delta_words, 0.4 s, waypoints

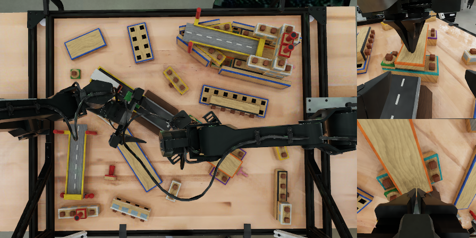R 24 775 -40, -20 98 -2, -78 -17 -60, 0. L -89 742 -11, 84 35 -42, -43 -4 -90, 79. Camera 851, 0 100 2, 100 0 0

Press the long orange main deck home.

R down 13 away 2 tipright 1 L right 0 open 1
